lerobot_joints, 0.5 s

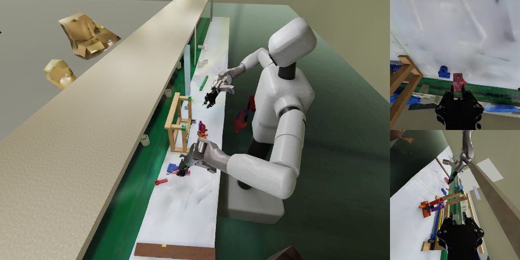R joints 19 81 -49 -115 -8 -33 1, 363 -115 217, 37 90 -21, 48 0 88, 29. L joints -100 70 122 -105 52 -27 -34, 461 313 86, 44 -9 -90, -7 99 -13, 22. Camera 303 798 906, 10 -70 -71, -99 -15 0
{"right_j1.pos": 19.2, "right_j2.pos": 81.4, "right_j3.pos": -48.9, "right_j4.pos": -115.2, "right_j5.pos": -8.1, "right_j6.pos": -33.1, "right_j7.pos": 0.6, "right_grip.pos": 42, "left_j1.pos": -99.5, "left_j2.pos": 70.0, "left_j3.pos": 122.2, "left_j4.pos": -104.7, "left_j5.pos": 51.7, "left_j6.pos": -27.0, "left_j7.pos": -33.9, "left_grip.pos": 31}

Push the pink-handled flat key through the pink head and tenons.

{"right_j1.pos": 39.0, "right_j2.pos": 64.3, "right_j3.pos": -48.3, "right_j4.pos": -114.9, "right_j5.pos": -2.0, "right_j6.pos": -23.5, "right_j7.pos": 45.2, "right_grip.pos": 43, "left_j1.pos": -99.5, "left_j2.pos": 67.5, "left_j3.pos": 114.7, "left_j4.pos": -111.4, "left_j5.pos": 44.1, "left_j6.pos": -35.0, "left_j7.pos": -28.6, "left_grip.pos": 0}
